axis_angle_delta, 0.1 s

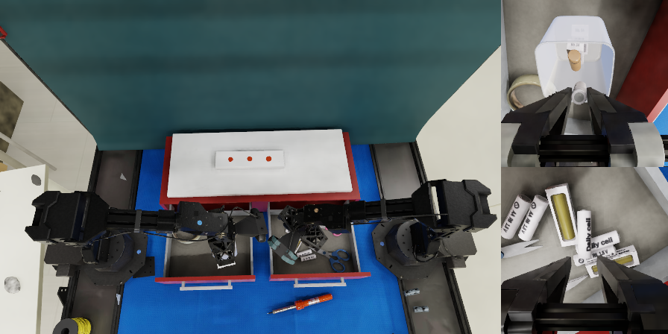R 40 -122 54, -1 2 -100, 69 73 1, 25. L 1 120 125, -2 10 -99, -97 -23 0, 13. Camera -158 30 1012, 41 0 -91, -2 -100 0

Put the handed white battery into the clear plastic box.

right position: 0.0 0.1 -0.8; rotation: 0.61 -0.79 0.05 0.3; gripper: 2.5
left position: 0.0 0.0 -0.9; rotation: 0.54 0.83 -0.12 0.2; gripper: 0.6
